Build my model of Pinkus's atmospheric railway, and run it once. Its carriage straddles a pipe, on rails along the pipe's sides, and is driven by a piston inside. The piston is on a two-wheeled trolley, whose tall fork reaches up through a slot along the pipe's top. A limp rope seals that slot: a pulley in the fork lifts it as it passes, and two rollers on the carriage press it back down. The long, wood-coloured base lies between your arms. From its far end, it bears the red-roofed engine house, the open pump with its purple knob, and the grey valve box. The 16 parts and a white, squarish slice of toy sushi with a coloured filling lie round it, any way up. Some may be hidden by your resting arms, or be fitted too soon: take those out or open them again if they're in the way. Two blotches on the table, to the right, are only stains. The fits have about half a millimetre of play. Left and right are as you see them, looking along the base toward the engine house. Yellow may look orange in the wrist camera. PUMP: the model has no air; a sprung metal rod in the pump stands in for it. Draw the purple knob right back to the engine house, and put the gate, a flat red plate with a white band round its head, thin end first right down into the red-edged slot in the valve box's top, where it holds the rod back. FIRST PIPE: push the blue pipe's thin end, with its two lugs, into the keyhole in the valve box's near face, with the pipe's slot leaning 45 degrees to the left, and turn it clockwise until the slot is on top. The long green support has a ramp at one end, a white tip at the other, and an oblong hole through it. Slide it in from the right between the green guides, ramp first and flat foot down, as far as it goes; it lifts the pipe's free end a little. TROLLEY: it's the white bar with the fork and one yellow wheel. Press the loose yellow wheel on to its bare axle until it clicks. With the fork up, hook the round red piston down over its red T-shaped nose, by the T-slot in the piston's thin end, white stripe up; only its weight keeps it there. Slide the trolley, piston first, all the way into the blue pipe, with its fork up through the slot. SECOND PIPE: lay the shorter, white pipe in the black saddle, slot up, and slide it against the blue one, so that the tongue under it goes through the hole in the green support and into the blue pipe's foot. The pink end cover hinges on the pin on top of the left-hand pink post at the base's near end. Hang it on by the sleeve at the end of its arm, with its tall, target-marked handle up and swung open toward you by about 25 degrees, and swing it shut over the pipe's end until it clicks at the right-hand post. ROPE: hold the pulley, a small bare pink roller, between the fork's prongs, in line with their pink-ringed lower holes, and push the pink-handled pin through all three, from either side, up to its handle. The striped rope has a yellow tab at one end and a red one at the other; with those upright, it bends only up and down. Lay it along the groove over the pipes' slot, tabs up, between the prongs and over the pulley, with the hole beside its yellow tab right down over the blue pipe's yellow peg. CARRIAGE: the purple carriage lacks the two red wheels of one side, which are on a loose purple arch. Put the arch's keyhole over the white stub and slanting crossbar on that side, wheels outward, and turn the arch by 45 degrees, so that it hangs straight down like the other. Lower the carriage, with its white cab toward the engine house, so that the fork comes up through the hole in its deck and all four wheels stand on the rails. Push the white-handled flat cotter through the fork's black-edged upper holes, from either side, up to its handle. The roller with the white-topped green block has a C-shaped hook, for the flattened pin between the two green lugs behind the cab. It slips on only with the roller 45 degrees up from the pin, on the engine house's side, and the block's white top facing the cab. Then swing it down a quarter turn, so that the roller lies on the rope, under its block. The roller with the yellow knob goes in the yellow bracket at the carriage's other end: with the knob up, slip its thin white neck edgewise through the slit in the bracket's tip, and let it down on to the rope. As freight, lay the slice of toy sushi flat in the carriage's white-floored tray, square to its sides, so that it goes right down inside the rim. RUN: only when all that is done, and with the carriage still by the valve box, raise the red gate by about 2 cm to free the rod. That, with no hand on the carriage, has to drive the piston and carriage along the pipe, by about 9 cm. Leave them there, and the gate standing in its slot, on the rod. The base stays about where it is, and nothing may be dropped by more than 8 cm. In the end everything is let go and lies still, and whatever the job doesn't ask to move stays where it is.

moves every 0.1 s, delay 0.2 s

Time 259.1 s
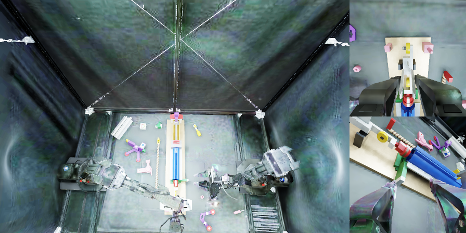C563 R534780294408539508482440578048 L505777265501600504600499498021

R495497493508502503500
R496497493508502503500
R496497494508502503500
R496497493509502502500
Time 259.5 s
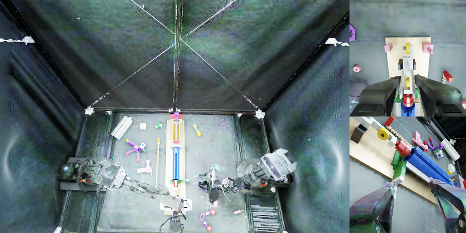C563 R533781292408537515484431570048 L505777265501600504600499498021

R496498493508502502500
R496498495504502502500
R496497497
R496497498
